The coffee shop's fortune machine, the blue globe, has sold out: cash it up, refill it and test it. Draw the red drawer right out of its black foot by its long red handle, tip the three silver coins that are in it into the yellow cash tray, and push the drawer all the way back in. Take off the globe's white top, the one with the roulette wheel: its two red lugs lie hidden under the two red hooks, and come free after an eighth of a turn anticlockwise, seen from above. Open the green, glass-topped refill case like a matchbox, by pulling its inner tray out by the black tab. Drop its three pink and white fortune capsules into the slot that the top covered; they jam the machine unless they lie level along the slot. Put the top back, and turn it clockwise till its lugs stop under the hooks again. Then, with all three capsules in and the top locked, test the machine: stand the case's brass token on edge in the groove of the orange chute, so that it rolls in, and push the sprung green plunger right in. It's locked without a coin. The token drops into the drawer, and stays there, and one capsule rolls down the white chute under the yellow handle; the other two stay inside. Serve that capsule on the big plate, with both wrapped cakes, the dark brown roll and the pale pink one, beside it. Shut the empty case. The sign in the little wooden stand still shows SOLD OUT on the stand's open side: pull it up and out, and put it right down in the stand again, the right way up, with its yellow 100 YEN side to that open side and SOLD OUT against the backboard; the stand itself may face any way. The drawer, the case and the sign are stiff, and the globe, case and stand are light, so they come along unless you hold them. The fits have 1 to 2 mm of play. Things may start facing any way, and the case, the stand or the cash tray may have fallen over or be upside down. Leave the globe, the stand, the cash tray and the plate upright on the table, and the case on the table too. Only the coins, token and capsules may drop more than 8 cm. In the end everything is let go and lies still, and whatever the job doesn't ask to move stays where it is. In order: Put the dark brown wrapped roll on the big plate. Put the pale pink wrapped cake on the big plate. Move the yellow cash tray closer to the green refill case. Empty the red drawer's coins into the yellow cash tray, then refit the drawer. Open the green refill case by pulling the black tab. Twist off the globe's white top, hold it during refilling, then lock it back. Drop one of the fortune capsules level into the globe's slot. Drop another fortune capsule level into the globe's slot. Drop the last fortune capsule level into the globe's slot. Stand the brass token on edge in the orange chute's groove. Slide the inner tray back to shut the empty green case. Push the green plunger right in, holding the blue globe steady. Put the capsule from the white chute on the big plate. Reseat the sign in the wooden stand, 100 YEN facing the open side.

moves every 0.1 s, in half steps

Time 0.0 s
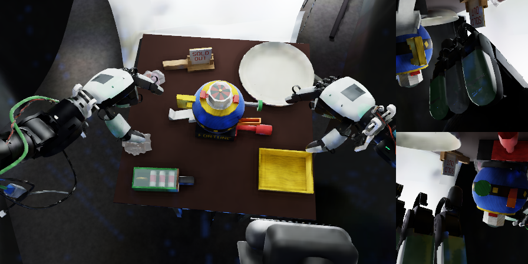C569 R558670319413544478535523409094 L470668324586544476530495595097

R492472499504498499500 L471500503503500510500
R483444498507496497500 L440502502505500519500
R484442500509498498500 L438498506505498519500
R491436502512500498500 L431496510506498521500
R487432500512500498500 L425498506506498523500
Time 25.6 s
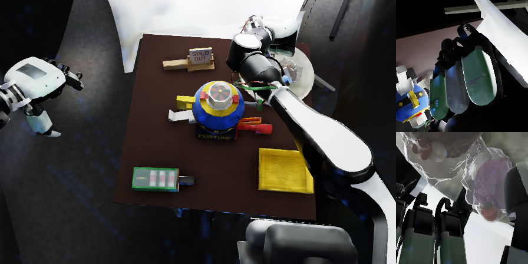C569 R544683367469593522443500418031 L422669328551585486532497595097

R500500500500500500506
R500500500500500500505
R500500500500500500505
R500500500500500500505
R505474496
R508450494
R511440491503496503500
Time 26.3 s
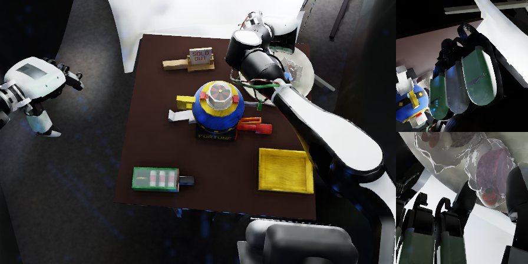C569 R543678367468592521444500417033 L422669328551585486532497595097

R518442491507492505500
R522458482509486505500
R524472476512484508500
R526480466513482510500
R529482459513482510500
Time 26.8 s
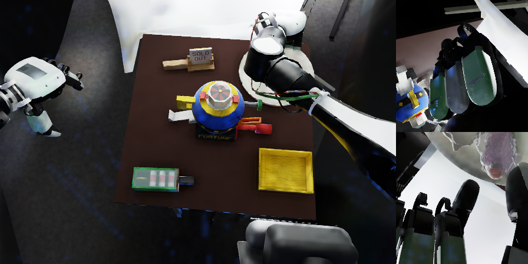C569 R543670362458587525456504410033 L422669328551585486532497595097

R530484448513482510500
R531488439514482512500
R532490428516482513496
R536492420516484513500
R535496441508490507500
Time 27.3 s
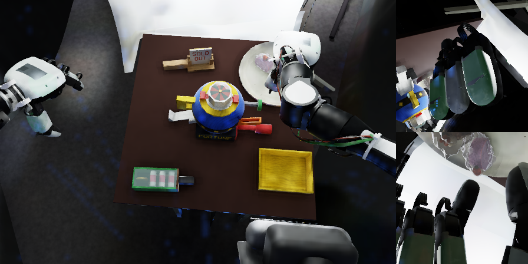C569 R545667347443577528469512406033 L422669328551585486532497595097

R535498441505492506500
R527498435508490509500
R524498427506488508500
R528502423503490507500
R530502422502490509500
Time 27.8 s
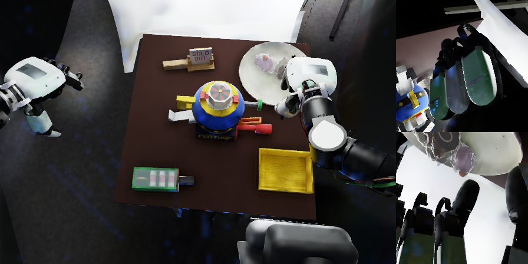C569 R548667332433569527477514404033 L422669328551585486532497595097

R529502425501490507500
R529510425497492505500
R528518426494490505500
R524520437494492502500
R522526451492492499500
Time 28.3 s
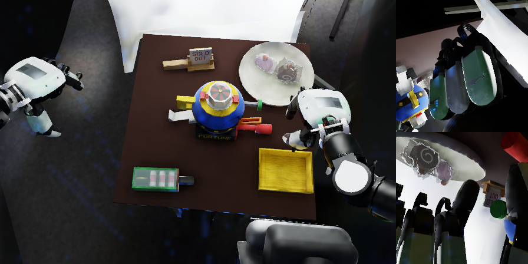C569 R551671316426564519484510402033 L422669328551585486532497595097

R517530463492492499500
R513530469492494499500
R510524474493494501500
R509514485
R508514491
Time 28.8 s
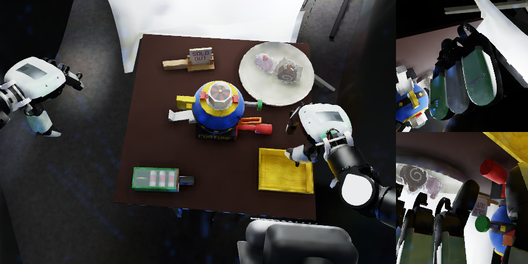C569 R552676310424564511489504401033 L422669328551585486532497595097

R505514493497498500500
R505516493
R505516493496498501500
R502516493
R502516493494498499500
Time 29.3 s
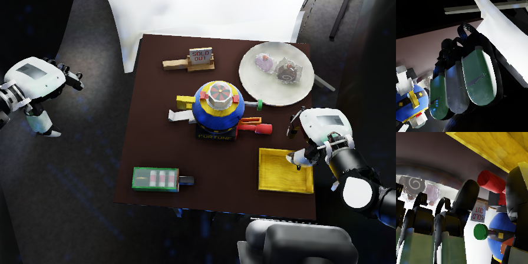C569 R553679308423564509490502401033 L422669328551585486532497595097

R501512494
R500506497
hold
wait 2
R486514498
R469526497
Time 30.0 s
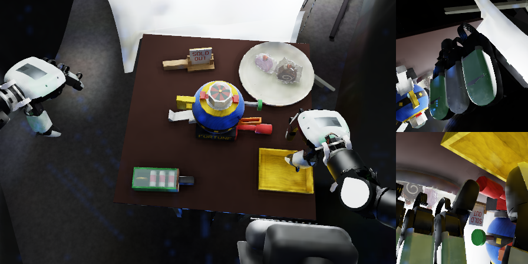C569 R552681308424564508490501401033 L422669328551585486532497595097

R461532496
R458532495
R473520499500496503468
R486508498500498503468
R497502500500500500482
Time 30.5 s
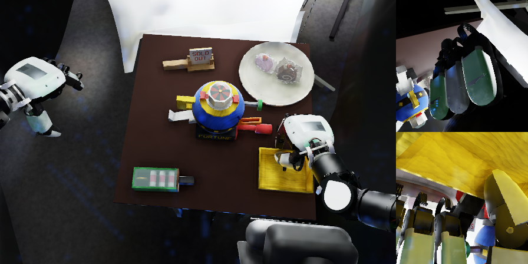C569 R547686307423564507492500400004 L422669328551585486532497595097

hold
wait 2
R489486496
R481470489500502500500
R469472481501504502500
R465480479503506503500
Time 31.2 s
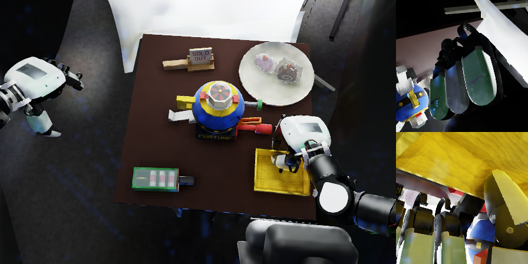C569 R544683305424565508489501401004 L422669328551585486532497595097

R467490478500506503500
R471492483
R473494486500502503500
R480496488
R481498489
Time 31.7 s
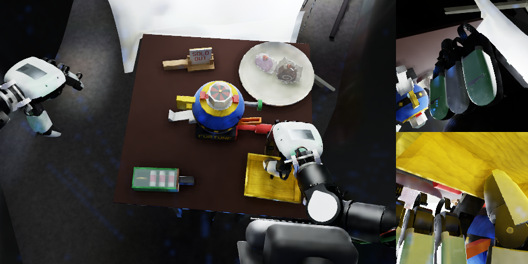C569 R539682302424564511486500401004 L422669328551585486532497595097

R484500490500502500500
R484500490
R481498489
R484496493501502502500
R490496498
